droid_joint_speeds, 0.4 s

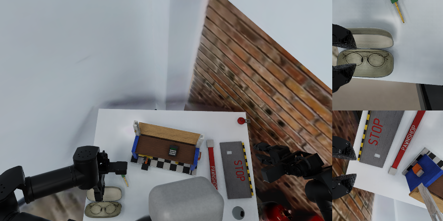R joints 48 -61 -48 -131 11 -10 66, 352 -353 229, 41 30 -86, 80 35 49, 27. L joints -75 76 -106 -135 9 63 -77, 171 314 86, -49 -1 -87, -87 -4 49, 28. Camera 75 47 1248, 41 -1 -91, 1 -100 2

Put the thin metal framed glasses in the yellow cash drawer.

[0.00, 0.00, 0.00, 0.00, 0.00, 0.00, 0.00, 0.71, 0.18, -0.05, -0.03, 0.08, 0.07, -0.04, 0.25, 0.70]
